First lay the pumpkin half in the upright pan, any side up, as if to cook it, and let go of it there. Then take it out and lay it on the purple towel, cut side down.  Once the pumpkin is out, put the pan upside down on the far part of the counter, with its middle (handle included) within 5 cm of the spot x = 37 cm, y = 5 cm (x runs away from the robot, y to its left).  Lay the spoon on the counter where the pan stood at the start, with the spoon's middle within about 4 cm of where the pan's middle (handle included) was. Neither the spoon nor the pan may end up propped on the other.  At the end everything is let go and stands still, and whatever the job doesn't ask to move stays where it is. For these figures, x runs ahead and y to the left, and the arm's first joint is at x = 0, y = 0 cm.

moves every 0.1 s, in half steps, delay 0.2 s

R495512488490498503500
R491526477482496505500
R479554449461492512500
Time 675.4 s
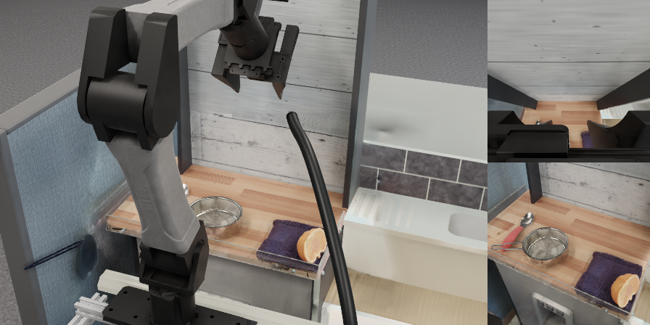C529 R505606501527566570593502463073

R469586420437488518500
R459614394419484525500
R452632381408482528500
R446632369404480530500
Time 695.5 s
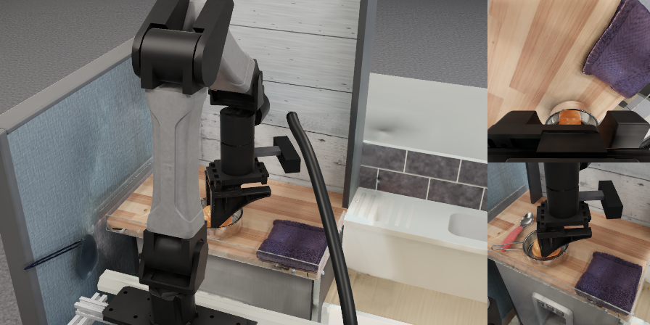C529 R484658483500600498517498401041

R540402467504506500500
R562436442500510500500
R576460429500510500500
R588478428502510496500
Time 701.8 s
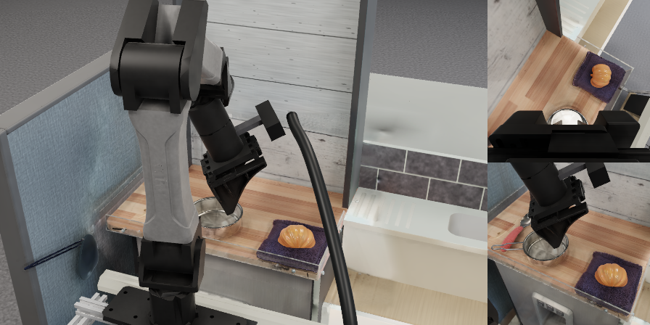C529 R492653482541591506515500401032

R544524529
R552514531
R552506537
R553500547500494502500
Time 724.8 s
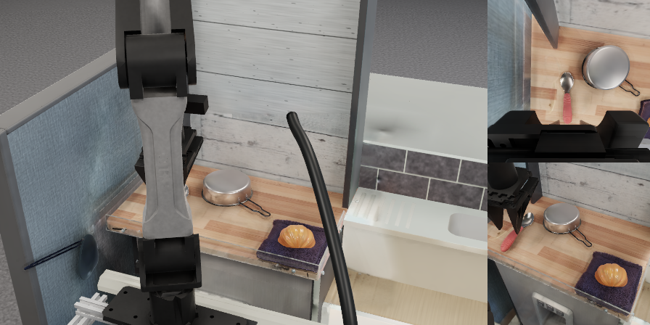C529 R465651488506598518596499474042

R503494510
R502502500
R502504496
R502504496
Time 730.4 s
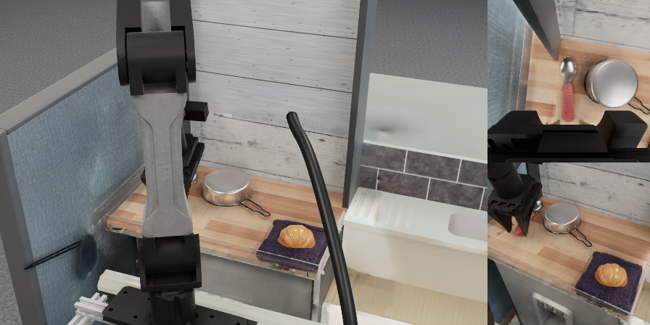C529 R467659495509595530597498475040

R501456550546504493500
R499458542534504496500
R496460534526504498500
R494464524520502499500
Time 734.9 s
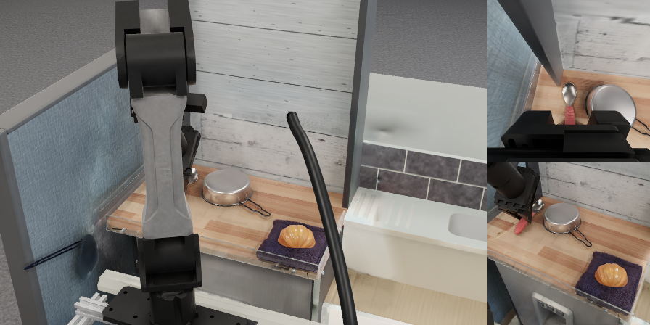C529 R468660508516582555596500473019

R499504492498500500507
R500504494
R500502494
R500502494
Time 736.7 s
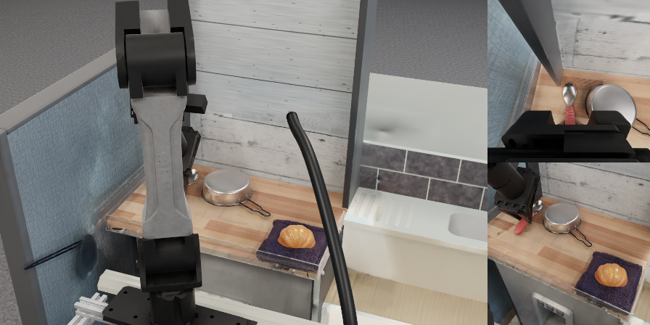C529 R469660507516582555596500473019

R517404481512460497500
R518428471510444497500
R513460455502434496500
R512492433494426496500
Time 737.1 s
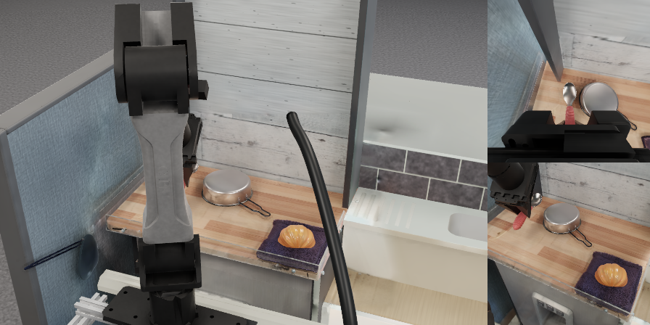C529 R471650502510581557598500483019

R511502423494422496500
R521510423498430498500
R529514426504438502500
R527526450506456502500
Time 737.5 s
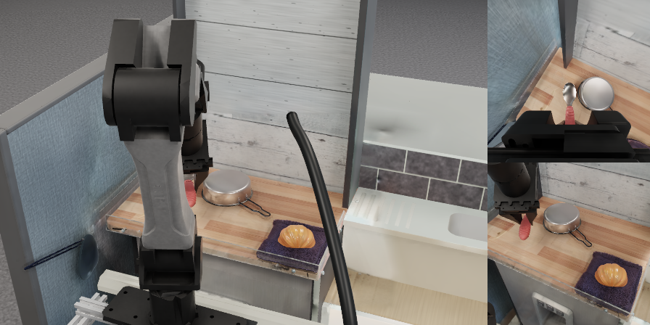C529 R475650491493584555599500512019

R522534471508468501500
R508528496510476499500
R503520518514484499500
R503514520512490497500
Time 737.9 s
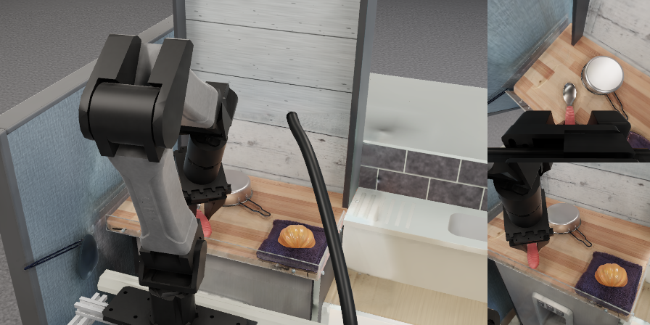C529 R479657480482585550596504529019

R503512520508494498500
R505502520508496498500
R505496520506498498500
R505494520506498498500
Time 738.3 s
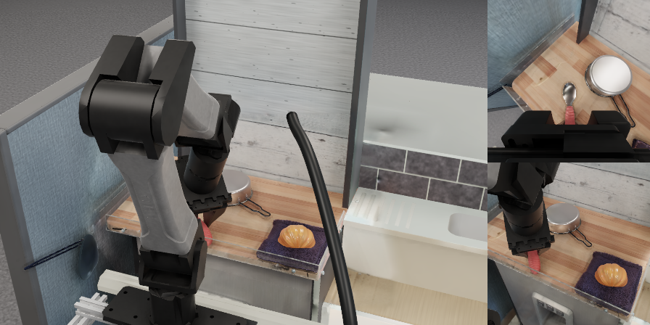C529 R479660480479583551594503533019

R505494520508498498500
R505494520508498498500
R505494520506498498500
R505494518506498498500
R505494516506498498500
R505494512
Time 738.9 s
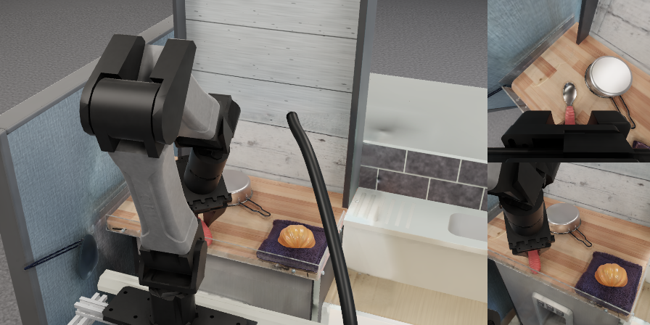C529 R479661480479583552594503533019

R505494510
R504494506
R504494506
R504494506
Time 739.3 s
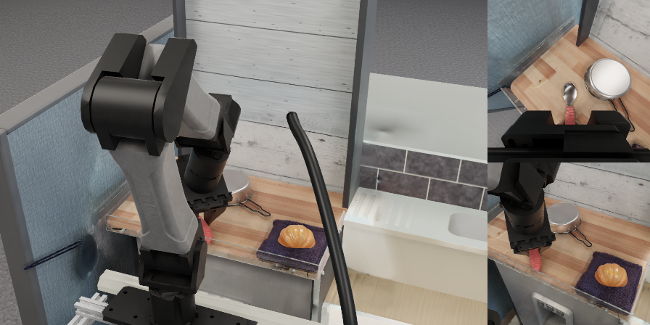C529 R479661481479582553594502534019

R502494504
R502494504
R502494504
R502496504
R502496504
R502496504
R502496504
R502496504
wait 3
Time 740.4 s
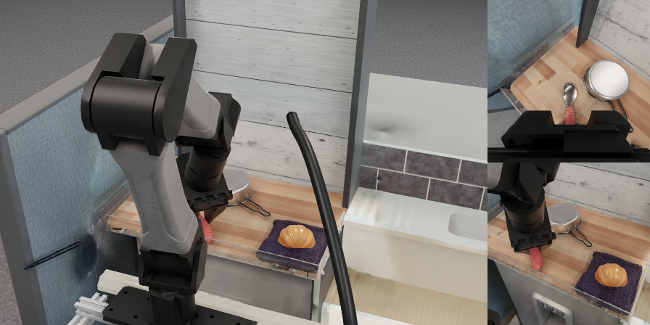C529 R479660482479582553594501535019

hold
R502500500500500500520
R502500500500500500520
R500500500500500500513
hold
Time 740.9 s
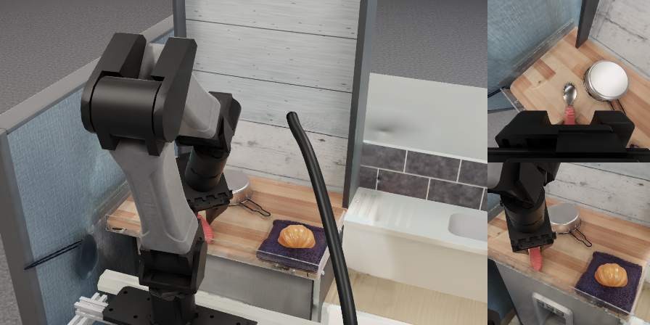C529 R479660482479582553594501534033

hold
hold
hold
hold
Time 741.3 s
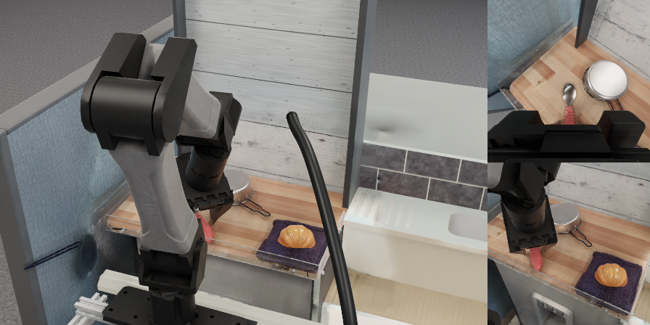C529 R479660482479582554594501534038

R500490500
R500482500
R502454494498500500536
R501430482496500502536
R504410464496500502524
R507404447494500502500
R498430438488498505500
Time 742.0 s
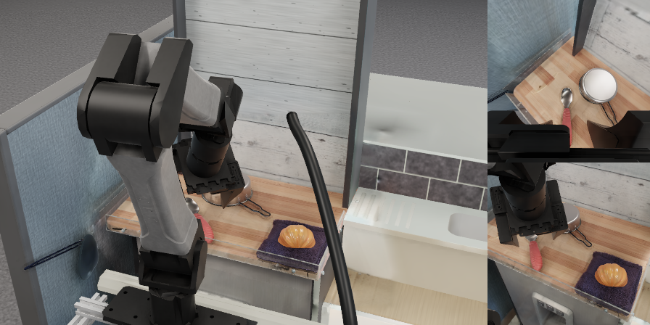C529 R481652485481580556594499534074

R490458435482496507500
R480490443481494509500
R479506453483496511500
R482508465489496509500
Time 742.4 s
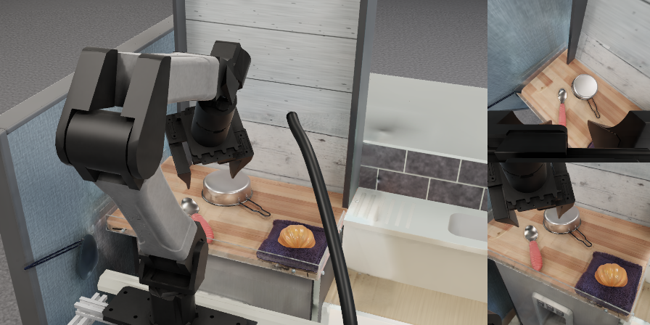C529 R484638482484579559595496532075

R484504475493496508500
R487502481496496506500
R487500483496498506500
R489500487
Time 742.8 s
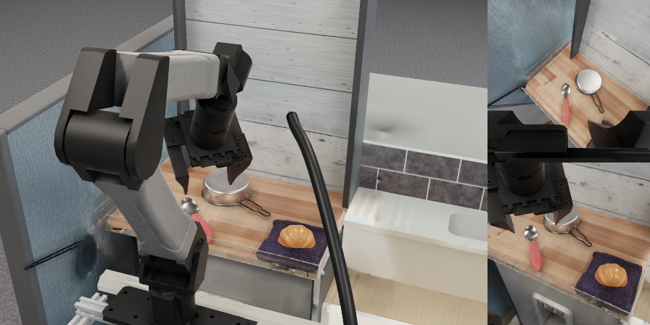C529 R483639478482582554594499533075

R493502490
R496502494
hold
hold
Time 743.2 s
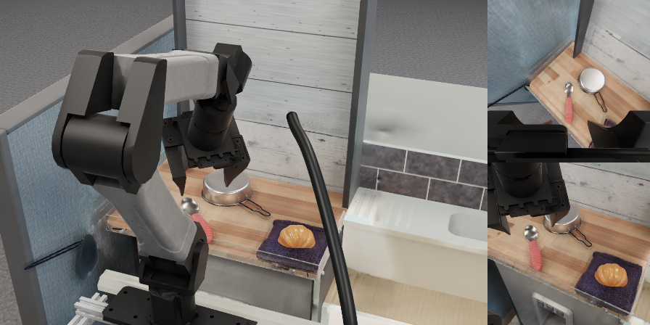C529 R482638477479582553594501534075

hold
hold
hold
hold
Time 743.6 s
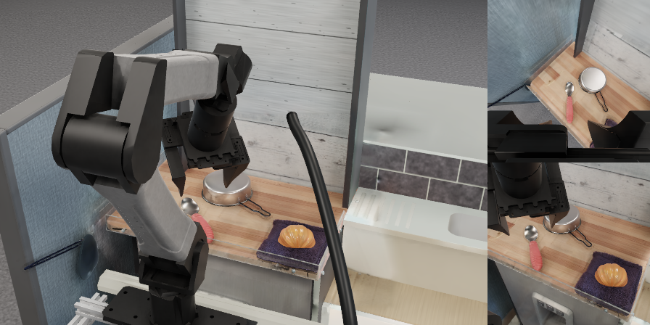C529 R481639476479582553594502534075

hold
hold
hold
hold
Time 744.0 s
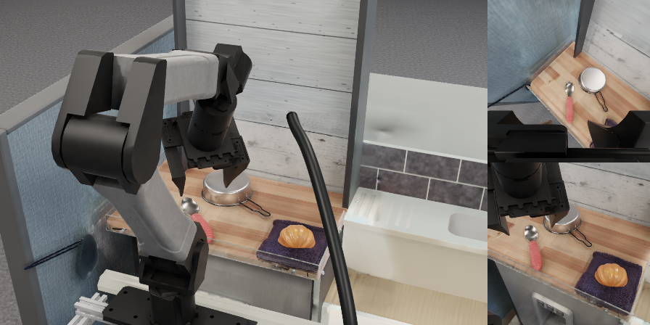C529 R481638476479582553594502534075

hold
hold
hold
hold
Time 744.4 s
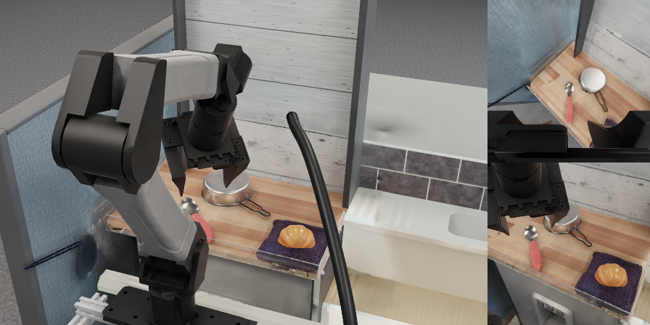C529 R481638476479582553594502534075

done
